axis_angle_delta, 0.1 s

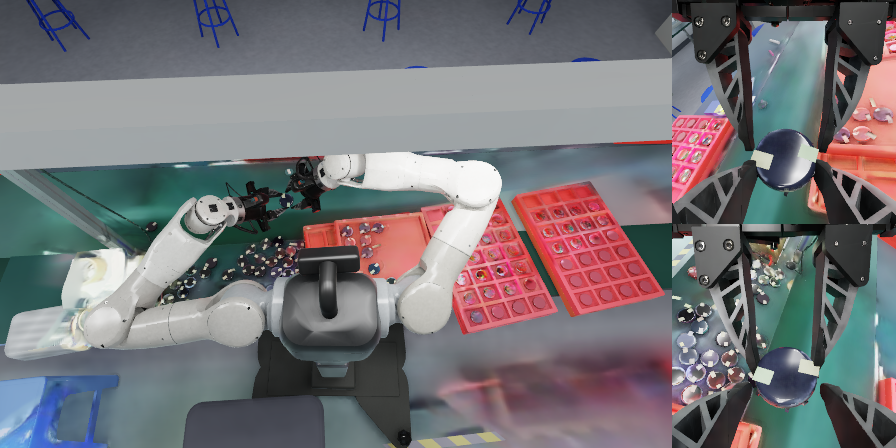R 366 101 356, 7 66 -75, 90 29 33, 51. L 357 135 354, 44 -70 -56, -89 -29 -34, 38. Camera -195 0 1253, 46 -3 -89, -6 -100 0

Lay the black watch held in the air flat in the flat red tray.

right position: 0.1 0.3 0.4; rotation: 0.34 -0.92 -0.17 0.3; gripper: 5.2
left position: 0.1 -0.3 0.2; rotation: 0.60 -0.80 0.00 0.1; gripper: 0.0
